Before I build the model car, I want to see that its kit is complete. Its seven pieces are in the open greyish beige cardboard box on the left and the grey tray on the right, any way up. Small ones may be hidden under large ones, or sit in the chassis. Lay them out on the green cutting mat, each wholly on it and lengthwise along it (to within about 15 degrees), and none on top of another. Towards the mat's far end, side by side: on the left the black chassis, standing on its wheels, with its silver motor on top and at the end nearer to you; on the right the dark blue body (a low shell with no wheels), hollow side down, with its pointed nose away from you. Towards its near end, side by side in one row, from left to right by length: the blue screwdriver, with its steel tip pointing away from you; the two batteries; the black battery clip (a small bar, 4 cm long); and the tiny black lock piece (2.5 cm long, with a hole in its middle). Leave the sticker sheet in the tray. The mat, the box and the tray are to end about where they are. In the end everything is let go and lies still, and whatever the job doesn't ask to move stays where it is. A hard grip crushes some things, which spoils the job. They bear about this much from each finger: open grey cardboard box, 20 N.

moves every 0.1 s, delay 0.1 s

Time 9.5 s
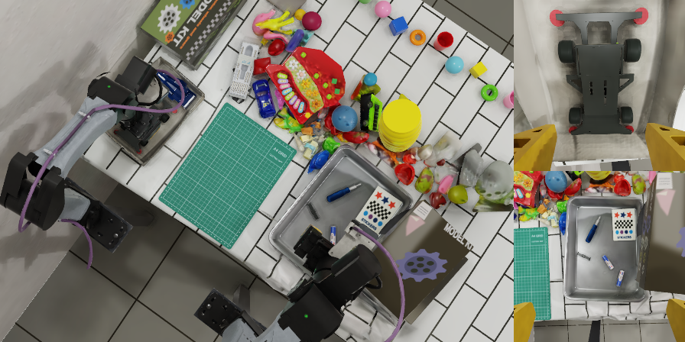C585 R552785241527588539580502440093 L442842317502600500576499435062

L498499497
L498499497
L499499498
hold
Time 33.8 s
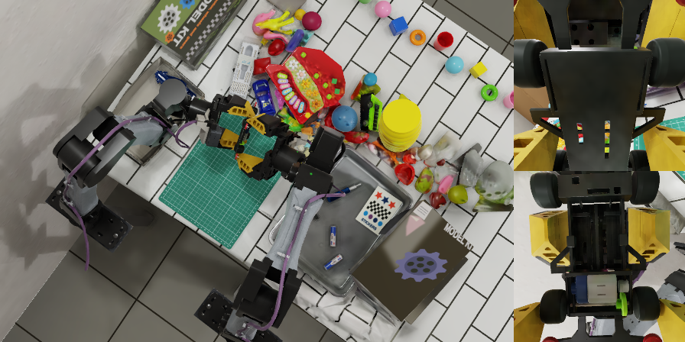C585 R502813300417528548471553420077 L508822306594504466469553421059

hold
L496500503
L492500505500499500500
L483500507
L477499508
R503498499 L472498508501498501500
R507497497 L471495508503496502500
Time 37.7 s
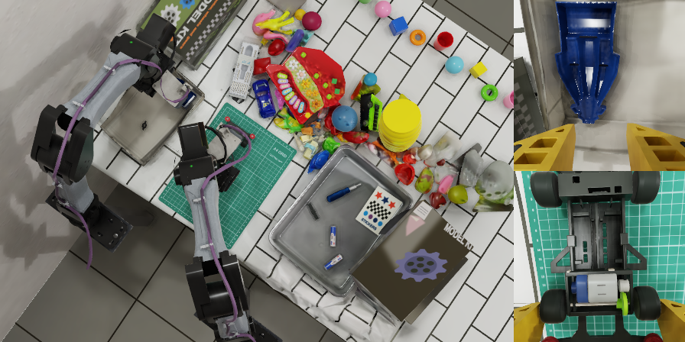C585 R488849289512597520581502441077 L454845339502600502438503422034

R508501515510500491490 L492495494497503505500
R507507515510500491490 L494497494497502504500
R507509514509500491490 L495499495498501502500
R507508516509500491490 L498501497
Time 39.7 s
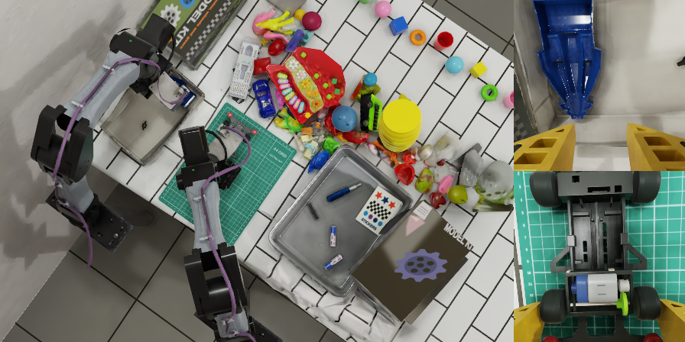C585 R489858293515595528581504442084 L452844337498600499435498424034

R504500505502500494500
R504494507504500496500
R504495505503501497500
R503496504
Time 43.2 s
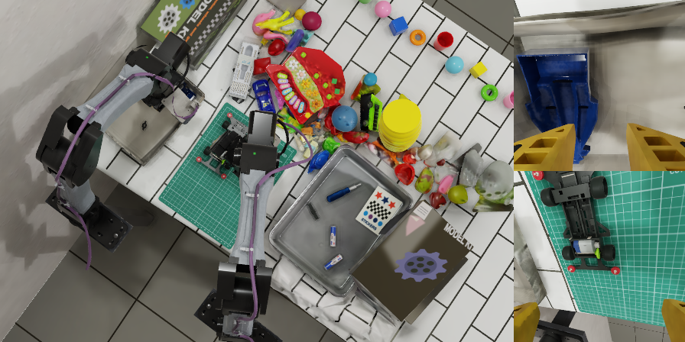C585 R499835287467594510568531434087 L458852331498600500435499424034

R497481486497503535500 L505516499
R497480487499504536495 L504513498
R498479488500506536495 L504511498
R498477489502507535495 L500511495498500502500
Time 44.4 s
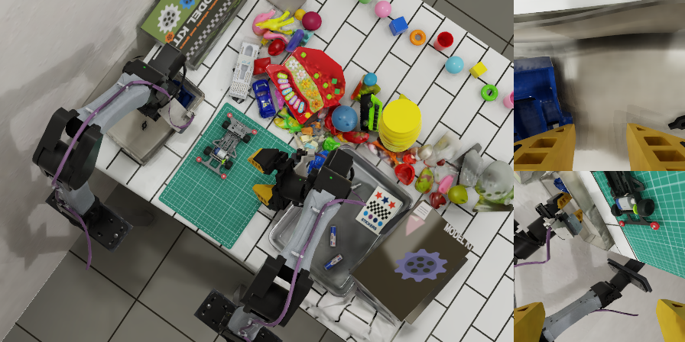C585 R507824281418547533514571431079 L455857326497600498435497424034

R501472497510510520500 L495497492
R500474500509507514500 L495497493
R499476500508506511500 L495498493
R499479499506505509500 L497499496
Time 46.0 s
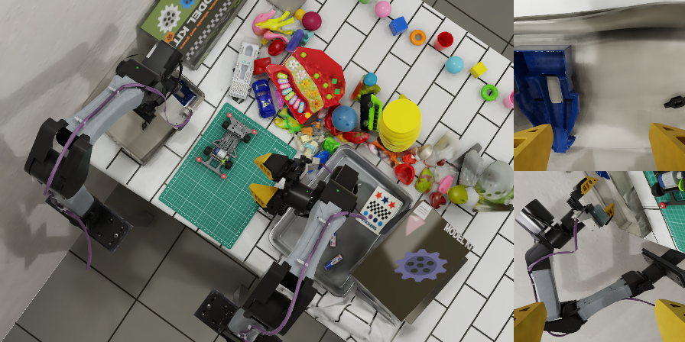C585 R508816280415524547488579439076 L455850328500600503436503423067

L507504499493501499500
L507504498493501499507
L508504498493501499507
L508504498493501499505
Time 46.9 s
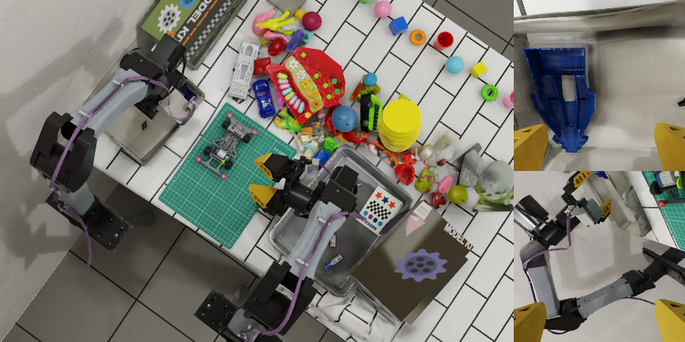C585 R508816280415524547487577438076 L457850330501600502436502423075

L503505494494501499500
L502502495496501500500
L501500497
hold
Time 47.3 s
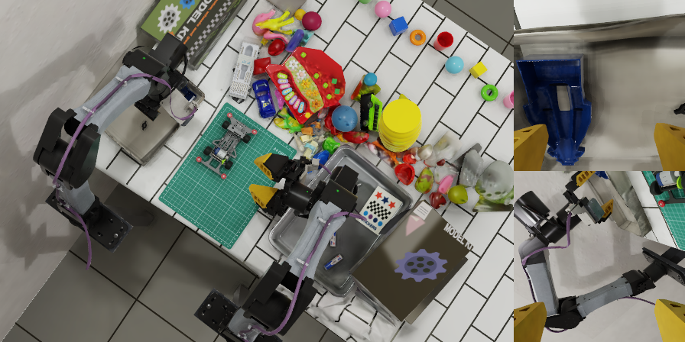C585 R508816280415524547487577438076 L458851329501600497435498424075

hold
hold
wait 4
L503501500501500500494
L506501499502501501494
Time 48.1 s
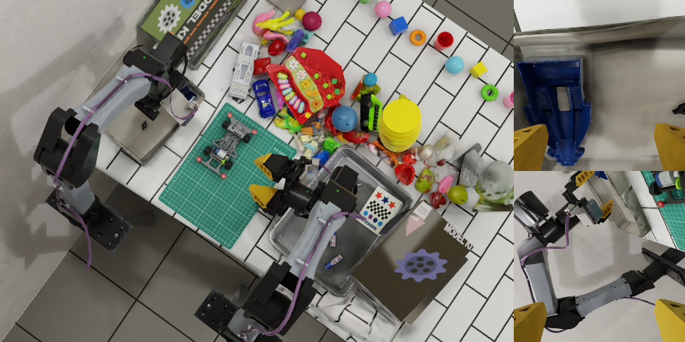C585 R508816280415524547488577438076 L458851329501600496435497424074

L510501498502501501482
L513501497502501502485
L516502497503502502478
L516501497504501502485
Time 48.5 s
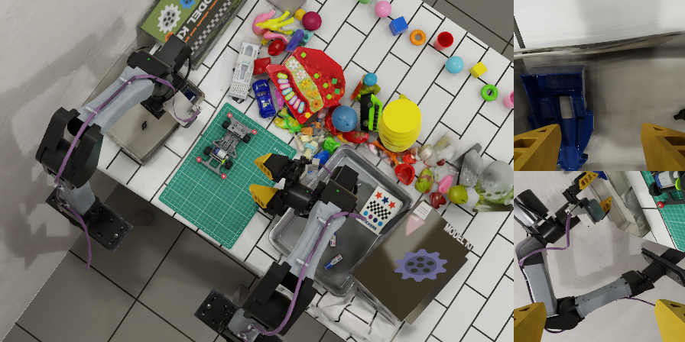C585 R508816280415524547488577438076 L461851328501600496433497426052

L513501498504500503480
L512501500504499503487
L509501503504498503490
L505501503504497503500
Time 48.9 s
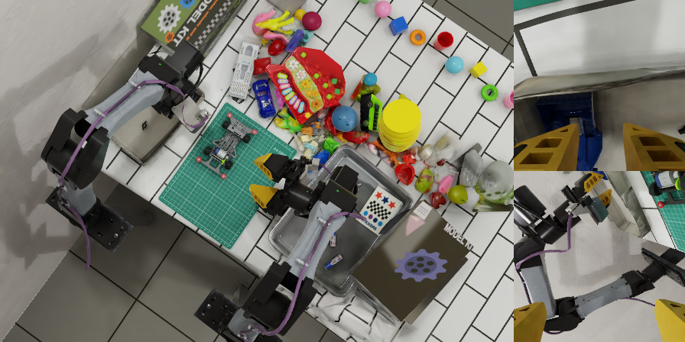C585 R508816280415524547488577438076 L465851325500600496430497428028

L501503504504497503500
L500505504504497503500
L500508504504498502500
L500510504504498502500
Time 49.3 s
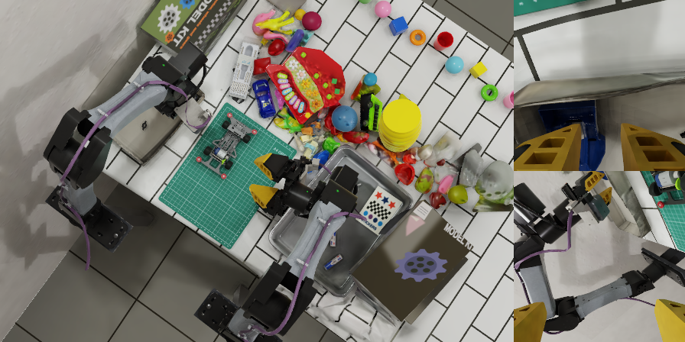C585 R508816280415524547488577438076 L466852325499600496431497428025

L500510504504498502500
L500512504504498502500
L499514503504498502500
L499514502504498502500
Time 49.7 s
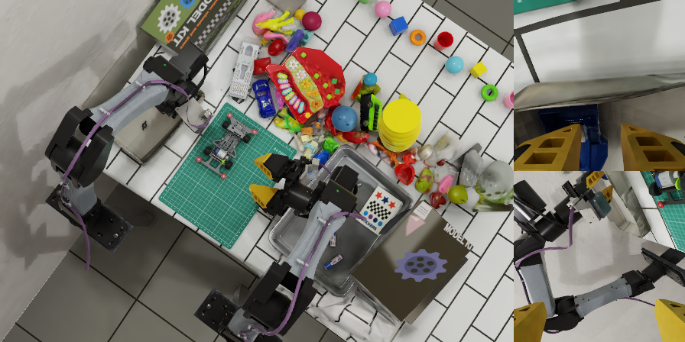C585 R508816280415524547488577438076 L466853326499600496431497428025

L499513502504498502500
L499512503504498502500
L499510503504498501500
L499509503503498502500
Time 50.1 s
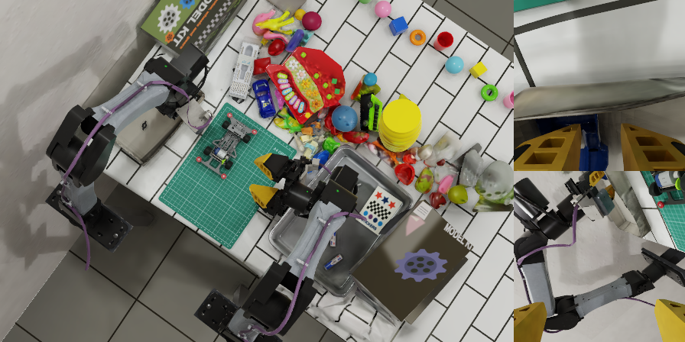C585 R508816280415524547488577438076 L466855326499600497431497428025

L499508502503498502500
L499508502503498502500
L499508502503498502500
L498508502503498502500
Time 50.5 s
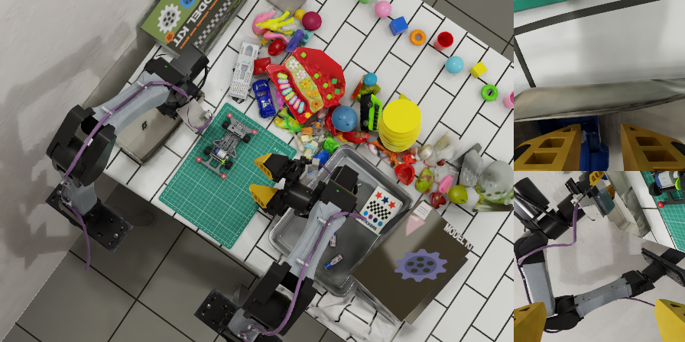C585 R508816280415524547488577438076 L467855326499600497431497428025

L499507502
L498507500
L498507500
L498507500
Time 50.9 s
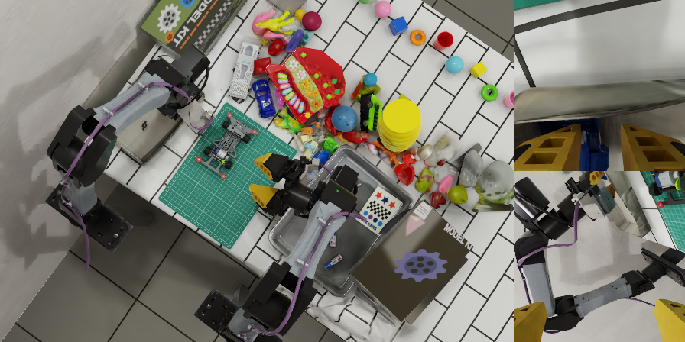C585 R508816280415524547488577438076 L467855326498600498432497427025

L498507500
L498507500
L498507500
L498507500
L498507500
L498507500
L498506500
L498505500
L498504499
L497503498
L496503496
L494503495
L494503494
L492503492
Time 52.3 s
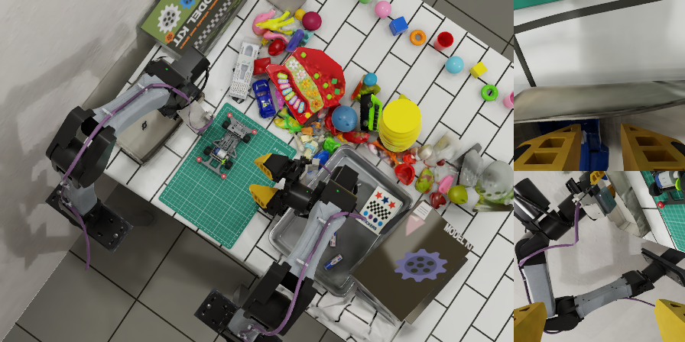C585 R508816280415524547488578438076 L467855326498600499432498427025

L491503490
L490502488
L489502488
L488502487497500503500
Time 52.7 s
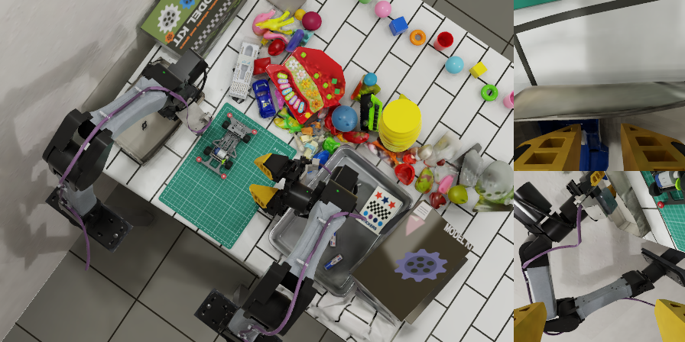C585 R508816280415524547488578438076 L467856326500600502432502427025

L488502487497500503500
L489502487496500503500
L489502487496500504500
L489502487496500504500
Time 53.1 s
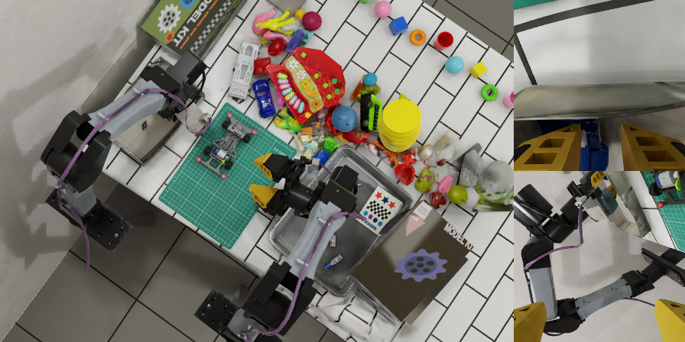C585 R508816280415524547488578438076 L466856326501600503432504427025

L489502487496500504500
L489502487495500504500
L489502487495500504500
L489502487495500504500
L489502488496500504500
L489502488496500504500
L489502488496500504500
L489502487495500504500
L489502487495500504500
L488502487495500504500
L488501487495500504500
L488501487495500504500
L488501487495500504500
L487500487495500504500
L487500486495500504500
L487500486495500504500
L487500486495500504500
L487499486495500504500
L487499486495500504500
L488499487495500504500
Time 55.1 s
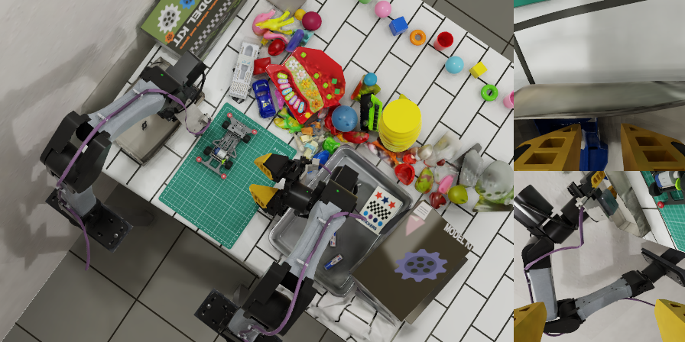C585 R508816280415524547488578438076 L466856325501600504432503427025

L489499488496500504500
L492498491497500503500
L496498496
L503495505
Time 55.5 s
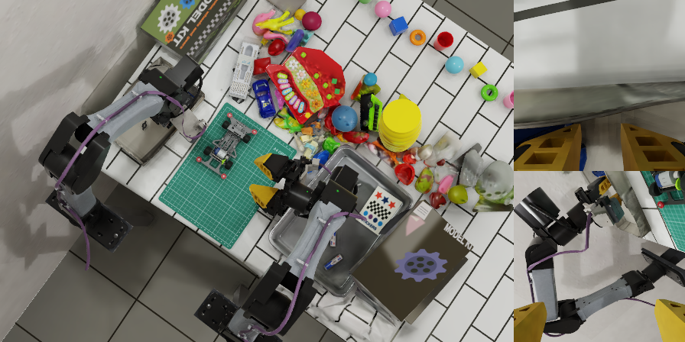C585 R508816280415524547488578438076 L462856321496600498432496427025

L509493511505500496500
L510494512505500496500
L509494512505500496500
L509494512505500496500
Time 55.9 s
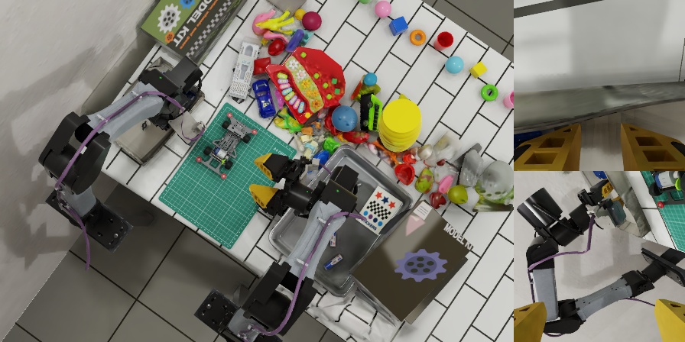C585 R508816280415524547488578438076 L461857319494600496432493427025

L509494510504500497500
L507496508504500497500
L505497506503500498500
L502499503
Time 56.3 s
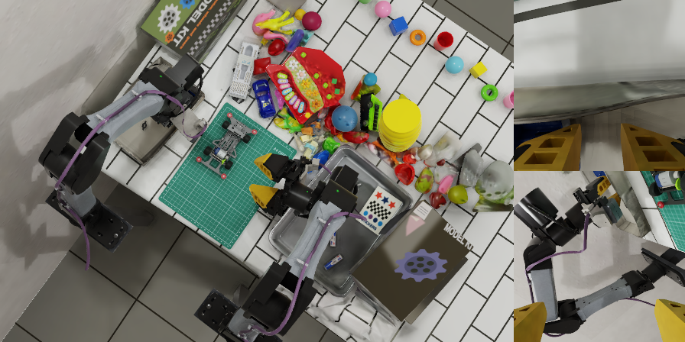C585 R508816280415524547488578438076 L463856321497600498432496427025

hold
hold
hold
hold
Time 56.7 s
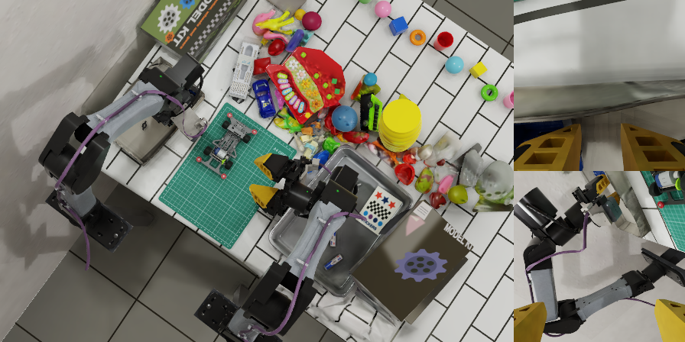C585 R508816280415524547488578438076 L463855322497600500432498427025

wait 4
L499496499
L499493499
L497487504501500499500
L494483509501499498500
L490486517504499496508
L485492524506499494508
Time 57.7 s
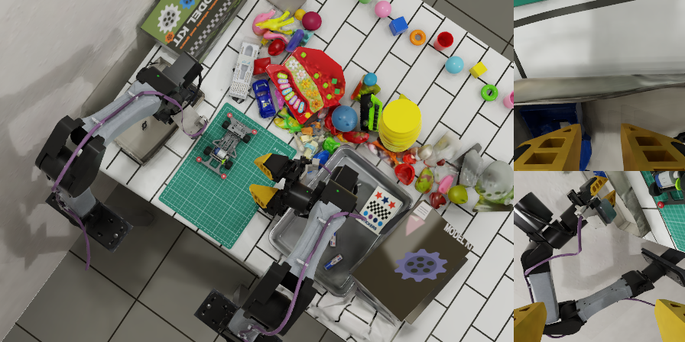C585 R508816280415524547488578438076 L464852324500600503433503426027

L483498528507500493511
L486503527507501493507
L492505520506502494500
L496505516505503494506
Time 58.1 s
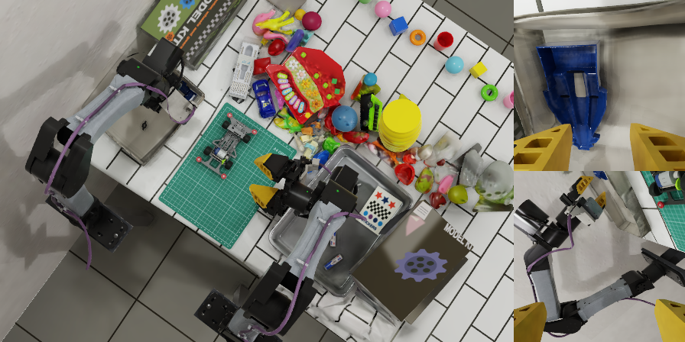C585 R508816280415524547488578438076 L458850333505599511437512423039

L498504514504503494506
L498503513504503494500
L499504511503503494500
L500504508502503494500
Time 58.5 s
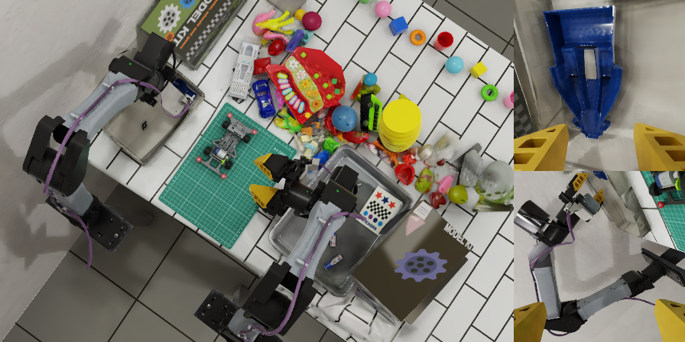C585 R508816280415524547488578438076 L456850338508598516438518424044

L501504504501503494500
L501504504501503494500
L500504504501503495500
L501503506502503495500
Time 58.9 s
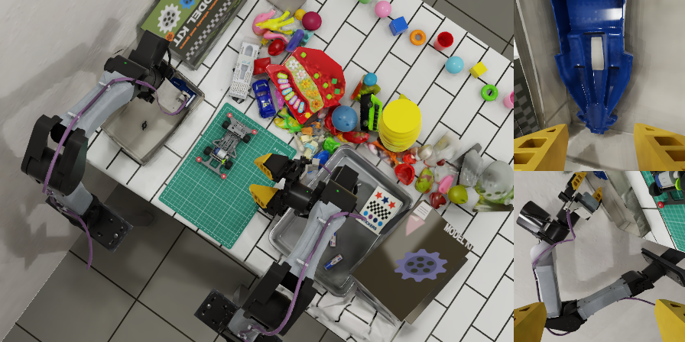C585 R508816280415524547488578438076 L455850340510598519438521424044

L501503504501503495500
L502503501500503496500
L503503499499503496500
L503503498499503497500
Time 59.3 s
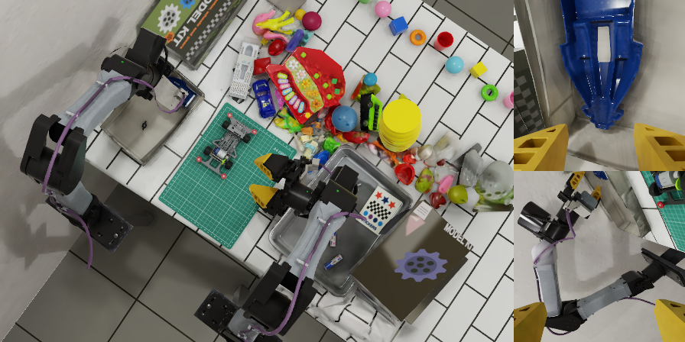C585 R508816280415524547488578438076 L454850342512597521438523425044

L503503498499503497500
L503503498499503497500
L502503498499502497500
L502503498
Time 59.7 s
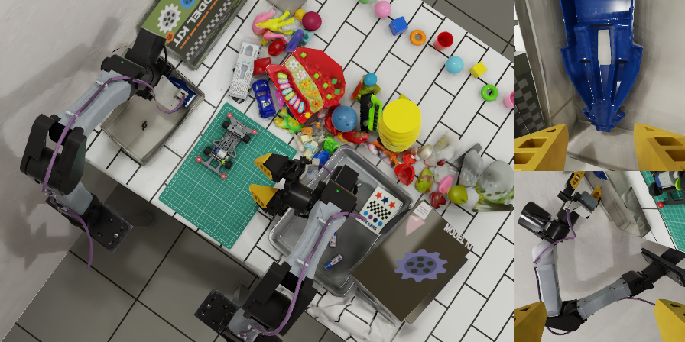C585 R508816280415524547488578438076 L454850342514597520438524426044

L501502499
hold
hold
hold
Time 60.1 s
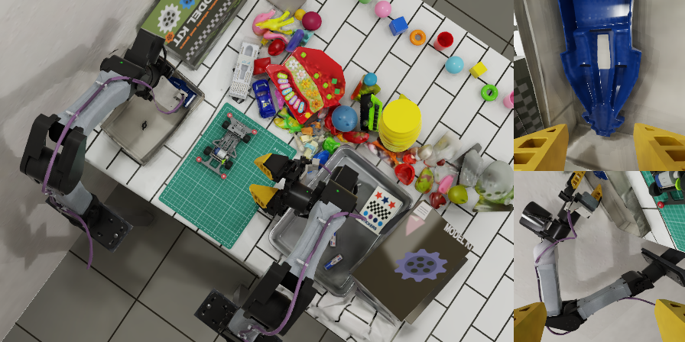C585 R508816280415524547488578438076 L455851342516597520437525426044

hold
L499501500
L499502501499500501500
L499504502499500502506
L499505504499500502506
L500507505
L500509506
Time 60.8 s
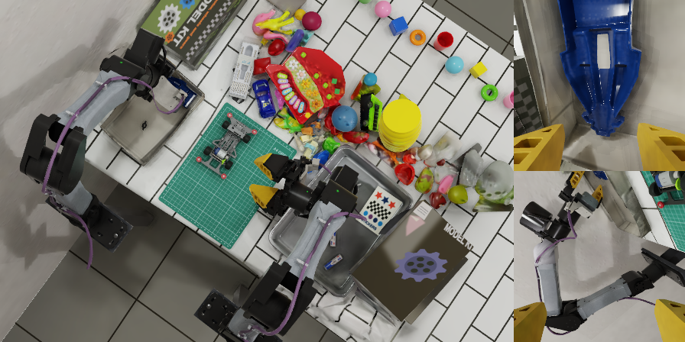C585 R508816280415524547488578438076 L455851342516597520437525426050

L501513505
L501516505
L501518505
L500518503498499502500
